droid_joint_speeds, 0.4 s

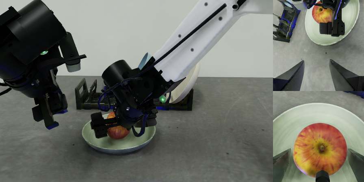R joints 55 109 59 0 20 20, 320 41 31, 62 30 -73, 44 -90 1, 88. L joints -62 54 43 -45 -35 18, 200 145 158, 70 -14 -70, -68 -41 -60, 38. Camera -227 -31 345, 93 5 -35, 5 -100 0

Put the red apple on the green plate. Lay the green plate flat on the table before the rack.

[0.10, -0.49, 0.05, -0.58, 0.06, 0.07, 0.00, 0.00, 0.00, 0.00, 0.00, 0.00, 0.00, 0.57]
